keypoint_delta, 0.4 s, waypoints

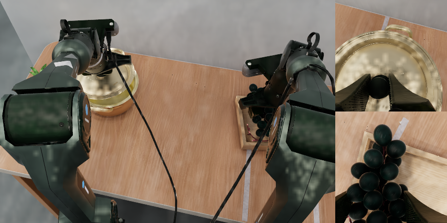R 241 659 447, -6 99 14, 97 2 26, 61. L -171 614 547, -3 87 50, 100 0 7, 22. Camera 736, 0 83 56, 100 0 0

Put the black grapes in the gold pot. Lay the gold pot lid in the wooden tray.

R427427501512490541459488537 L405459491440498499487498491
